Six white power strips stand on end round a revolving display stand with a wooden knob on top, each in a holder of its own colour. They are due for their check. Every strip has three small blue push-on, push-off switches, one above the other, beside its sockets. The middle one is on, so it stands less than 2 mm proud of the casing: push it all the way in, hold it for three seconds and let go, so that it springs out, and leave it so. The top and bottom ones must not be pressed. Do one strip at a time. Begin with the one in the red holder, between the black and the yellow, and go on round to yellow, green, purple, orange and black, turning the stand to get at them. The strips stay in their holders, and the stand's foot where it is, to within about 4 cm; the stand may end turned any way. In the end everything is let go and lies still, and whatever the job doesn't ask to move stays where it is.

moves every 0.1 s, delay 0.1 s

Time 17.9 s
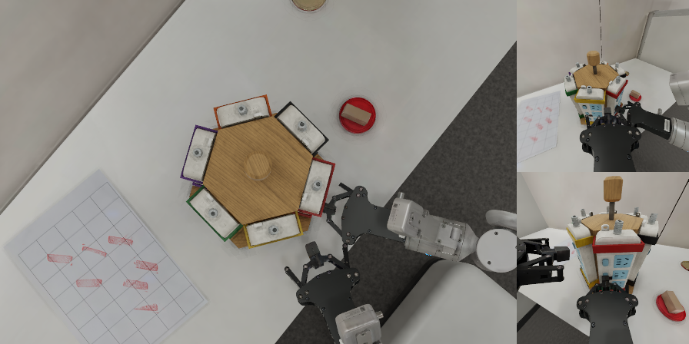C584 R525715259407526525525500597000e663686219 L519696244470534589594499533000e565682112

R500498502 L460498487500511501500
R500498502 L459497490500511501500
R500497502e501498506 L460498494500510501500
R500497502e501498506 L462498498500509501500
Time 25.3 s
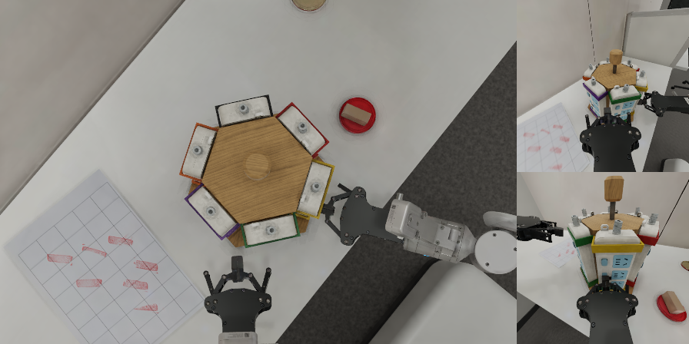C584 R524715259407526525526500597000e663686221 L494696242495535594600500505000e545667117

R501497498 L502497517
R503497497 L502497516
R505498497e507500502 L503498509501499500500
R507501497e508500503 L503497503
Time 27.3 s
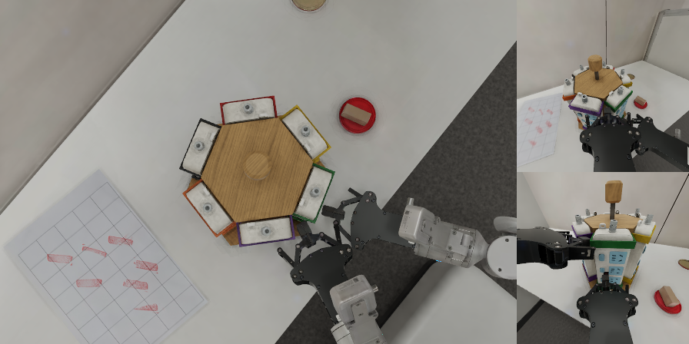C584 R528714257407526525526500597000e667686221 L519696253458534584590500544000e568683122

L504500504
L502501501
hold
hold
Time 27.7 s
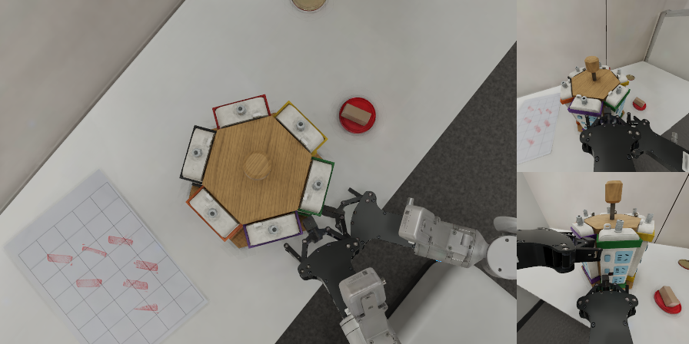C584 R528714257407526525526500597000e667686221 L520695254457534584589500546000e570683123

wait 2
R498500501
R496500503
R494500503
R493499502
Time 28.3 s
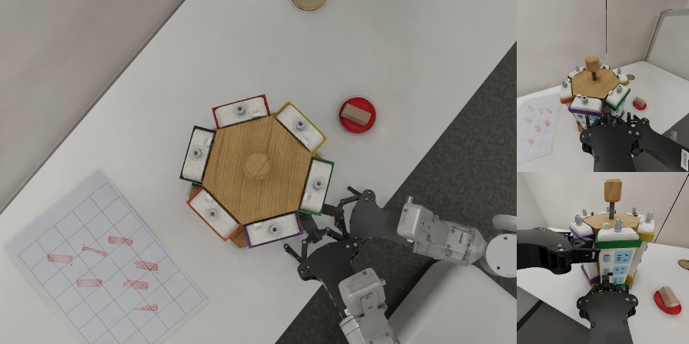C584 R527715259407526525526500597000e666686221 L520696254457534583589500546000e570683123

R493499502
R494499502
R493499502
R493499501
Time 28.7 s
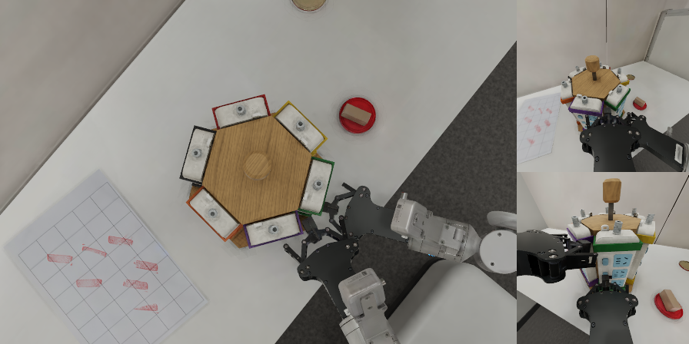C584 R525715260407526525526500597000e664686222 L520696254457534583589500546000e570683123

R495499500
R497498499
R498498499
R498499500
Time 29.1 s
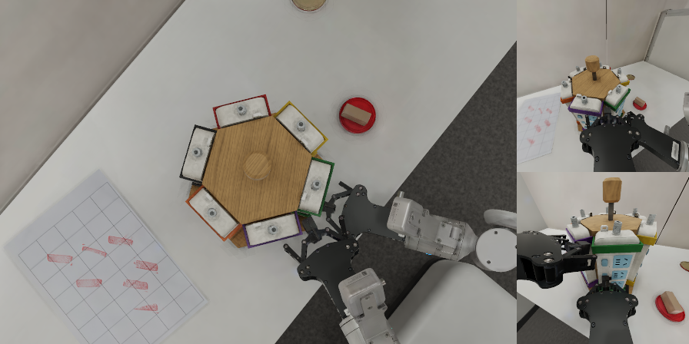C584 R525715260407526525526500597000e663685222 L520696254457534583589500546000e570684122

R498499500
R498498500
R498498500
R498499500
R498499500
R498498500
R498498500
R498499500
R498499500
R498498500
R498498500
R498499500 L506500494
R498499500 L512500488
R498498500 L509501484500502500500
R498498500 L502501483500505500500
R498498500 L490501483500507500500
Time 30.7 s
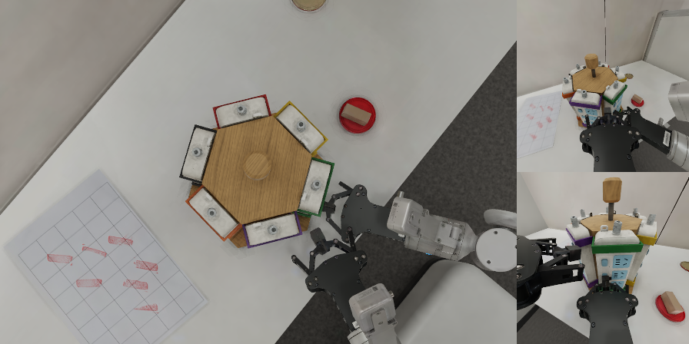C584 R525715260407526525526500597000e663685222 L523696249459534585590500543000e569684117

R498498500 L481500484500509500500
R498498500 L472499485500510500500
R498498500 L467498486500511500500
R498498500 L464497489500511501500
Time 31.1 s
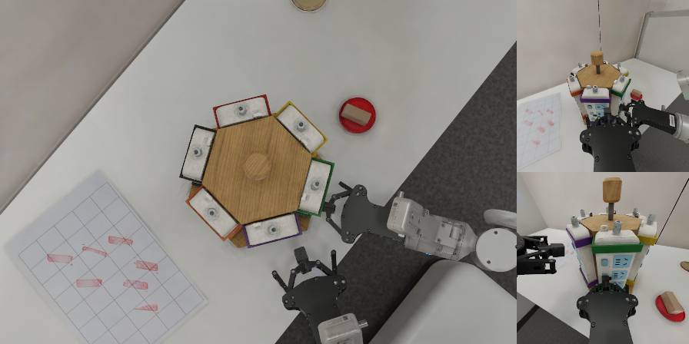C584 R525715260407526525526500597000e663685222 L514696243473534590596499529000e561679110

R498499500 L462497491500511501500
R498499500 L464497496500511501500
R498498500 L465498499499510501500
R498498500 L471498503499509500500
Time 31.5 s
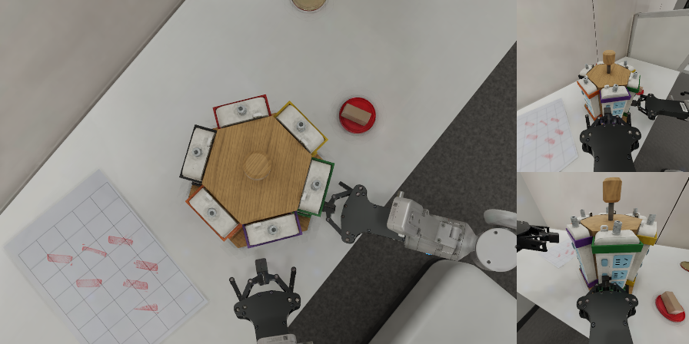C584 R525715260407526525526500597000e663685222 L499696240490534593599500511000e550671112

R498498500 L475497505500507500500
R498498500 L487497511500505500500
R498498500 L497498516
R500498498 L504498518
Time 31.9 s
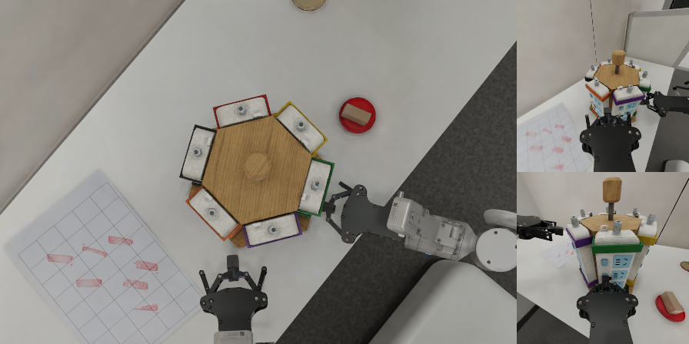C584 R525715260407526525526500597000e664685222 L494696243494535594600500506000e545667118

R503498497 L506498518
R505499496 L505498511
R506502497 L505498504501499501500
R506502498 L512499499500495500500
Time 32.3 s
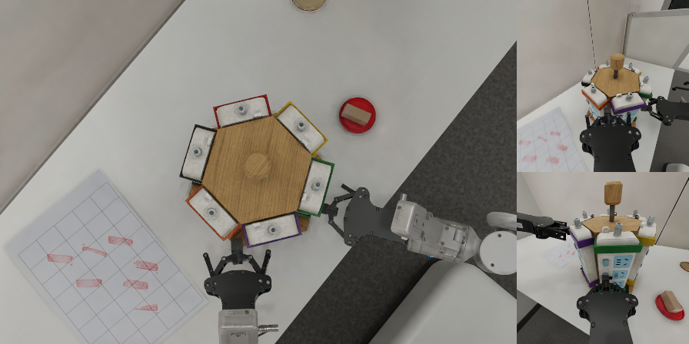C584 R526714259406525525526500597000e665686222 L496695247494534594600501506000e547668120

R506501498 L520501497500492500500
R505501498 L530501500500489499500
R504501498 L537501502500488499500
R502501499 L538500507501488499500
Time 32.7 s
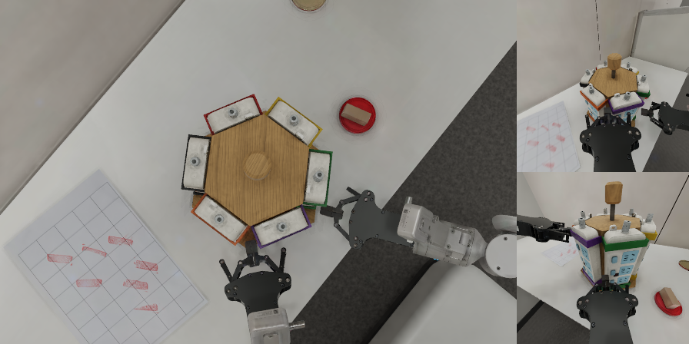C584 R528714258406525525526500597000e667686221 L504696246477535591597501524000e553674116

L534500510501490499500
L527500509501492499500
L520500509500494499500
L517501509500495499500
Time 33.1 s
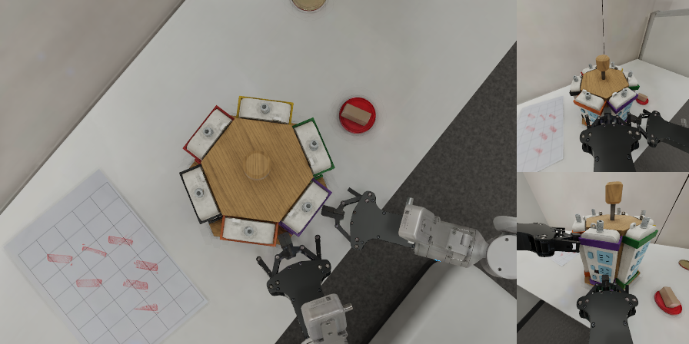C584 R528714258407525525526500597000e667686221 L513696250465534587593501537000e562680117

L514499508500496499500
L513501507500497499500
L510500506500497500500
L509500505
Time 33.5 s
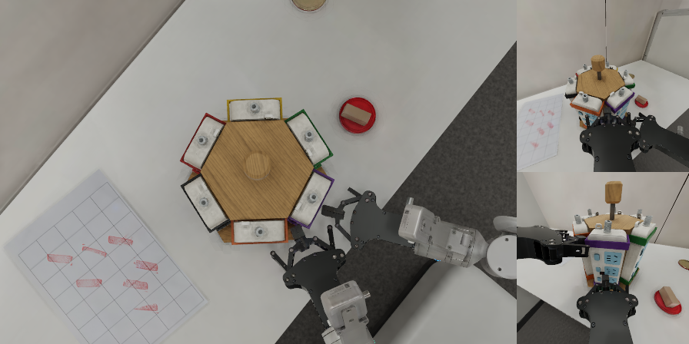C584 R528714258407526525526500597000e667686221 L517696252460534585590501543000e566682120

L508500505500499500500
L507500505500498500500
L509501506500497499500
L507501505
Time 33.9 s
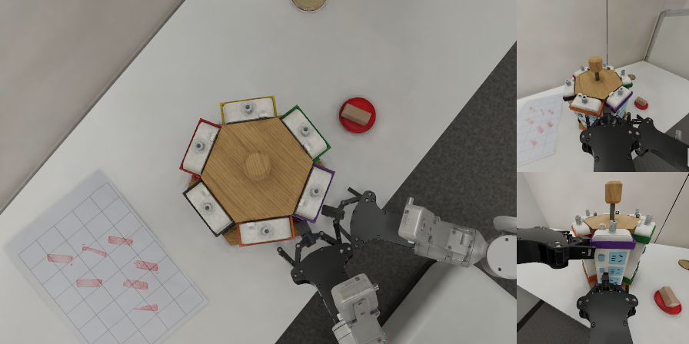C584 R528714258407526525526500597000e667686221 L518695253457534583589501546000e568683122

L506501503
L503501501
L502501501
L502501501
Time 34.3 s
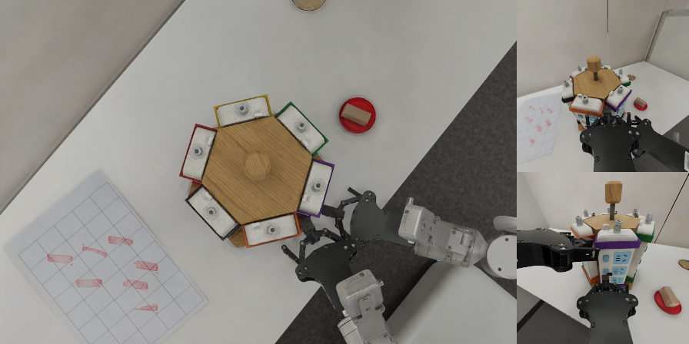C584 R528714258407526525526500597000e667686221 L519695254456534583589500546000e569683123

L502500501
L502500501
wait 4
R498500501
R496500501
